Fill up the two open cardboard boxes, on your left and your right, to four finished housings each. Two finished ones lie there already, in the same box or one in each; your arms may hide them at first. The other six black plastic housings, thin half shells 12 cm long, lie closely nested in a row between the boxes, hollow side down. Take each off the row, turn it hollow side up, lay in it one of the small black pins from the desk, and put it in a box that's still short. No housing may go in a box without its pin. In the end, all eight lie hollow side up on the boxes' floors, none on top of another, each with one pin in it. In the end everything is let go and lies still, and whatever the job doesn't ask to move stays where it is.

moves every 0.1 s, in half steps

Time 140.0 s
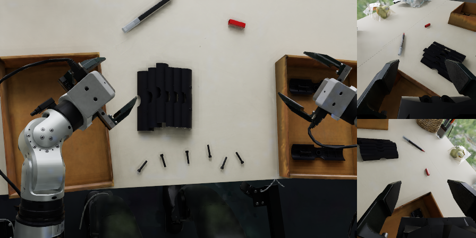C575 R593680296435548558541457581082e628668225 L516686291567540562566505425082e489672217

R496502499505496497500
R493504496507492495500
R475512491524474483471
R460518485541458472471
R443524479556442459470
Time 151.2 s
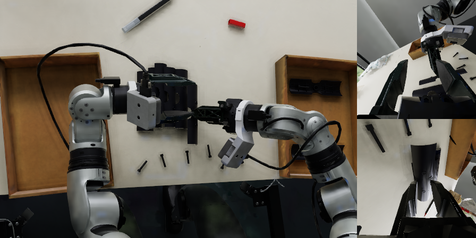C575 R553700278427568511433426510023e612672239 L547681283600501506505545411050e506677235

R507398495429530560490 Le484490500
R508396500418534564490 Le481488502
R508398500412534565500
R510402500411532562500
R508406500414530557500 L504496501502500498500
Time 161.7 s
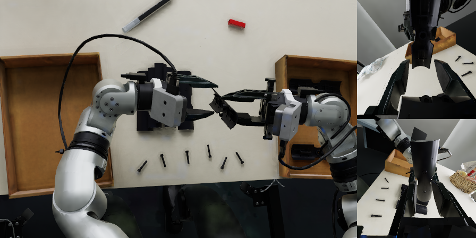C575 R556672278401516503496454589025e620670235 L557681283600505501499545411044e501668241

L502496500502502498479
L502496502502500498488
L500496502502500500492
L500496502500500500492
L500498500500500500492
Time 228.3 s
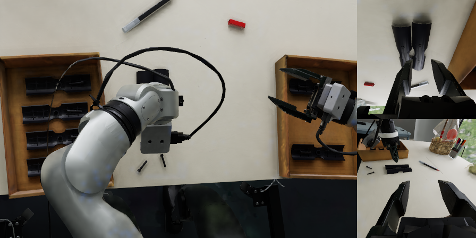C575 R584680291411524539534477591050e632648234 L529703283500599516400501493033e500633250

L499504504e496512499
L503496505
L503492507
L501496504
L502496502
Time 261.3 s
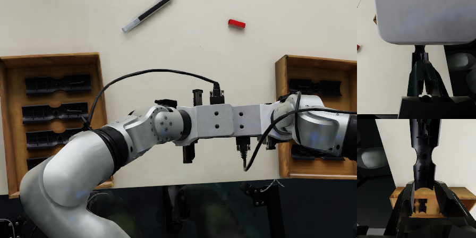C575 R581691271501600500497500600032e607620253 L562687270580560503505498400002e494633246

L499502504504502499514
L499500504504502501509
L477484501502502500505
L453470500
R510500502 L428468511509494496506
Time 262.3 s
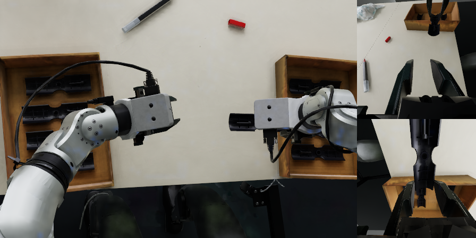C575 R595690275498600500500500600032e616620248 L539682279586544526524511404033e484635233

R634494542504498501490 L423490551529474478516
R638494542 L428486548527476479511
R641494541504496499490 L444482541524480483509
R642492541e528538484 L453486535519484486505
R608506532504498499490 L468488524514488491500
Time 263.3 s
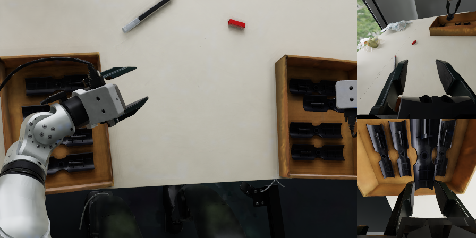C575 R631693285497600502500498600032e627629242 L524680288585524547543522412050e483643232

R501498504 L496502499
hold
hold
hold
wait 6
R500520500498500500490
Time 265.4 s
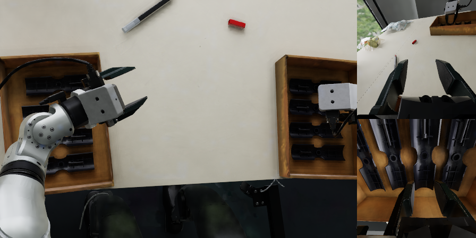C575 R631708285498600498501503600032e623639247 L524680288585524548543523413050e483643232

R504502499500500500508
hold
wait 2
R502500498
hold
R502468498
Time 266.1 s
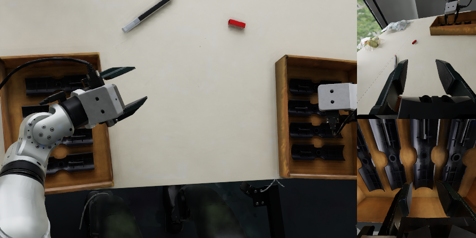C575 R631708285497600498501502600040e623639247 L524680288585524548543523413050e483643232

R502438498
R486412489498500500510
R470406477496498499510
R461418473494498499517
R461434473492498498512
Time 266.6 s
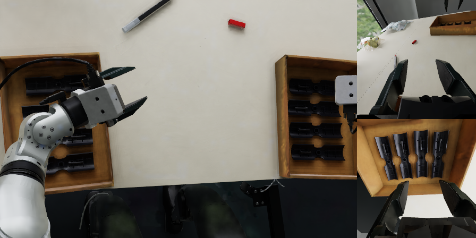C575 R626687284495600501502500600057e626626241 L524680288585524548543523413050e483643232

R476462480493498496506
R487480487e506496489
R495494493e505504495
R496494501
R495494505
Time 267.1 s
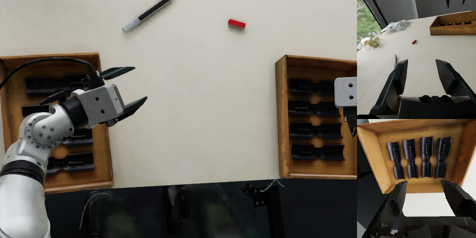C575 R624684282496600497503503600060e627624240 L524680288585524548543523413050e483643232

R497496503
R498496502
hold
hold
hold
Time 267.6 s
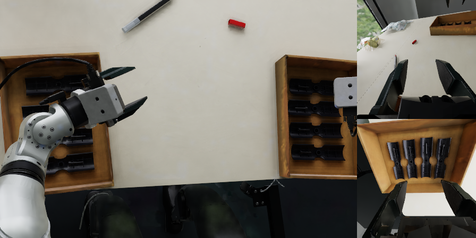C575 R624683282497600498501502600060e627624240 L524680288585524548543523413050e483643232

hold
hold
hold
hold
hold
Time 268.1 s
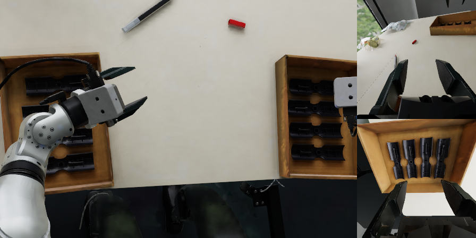C575 R624683282497600498501502600060e627624240 L524680288585524548543523413050e483643232

hold
hold
hold
hold
hold
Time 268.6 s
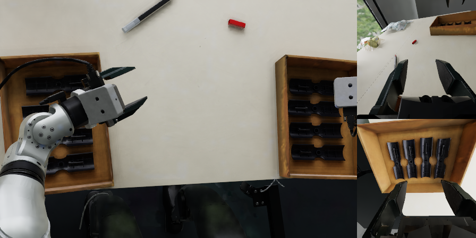C575 R624683282497600498501502600060e627624240 L524680288585524548543523413050e483643232

done
